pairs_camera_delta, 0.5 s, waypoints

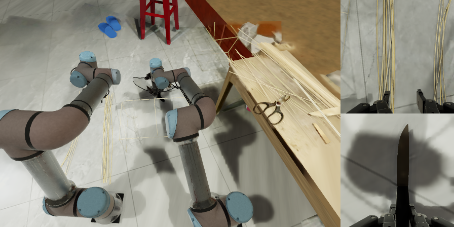R -90 -134 1322, -1 57 82, 73 -57 39, 24. L -458 -81 1108, -15 66 74, -97 4 -23, 45. Camera 1043, 0 -56 -83

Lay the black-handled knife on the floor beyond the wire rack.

R: position x=+0 y=+2 z=+2 rotation rx=-0.2 ry=+0.0 rz=+0.0 grip=-20 | L: rotation rx=+0.1 ry=+0.0 rz=+0.0 grip=-1
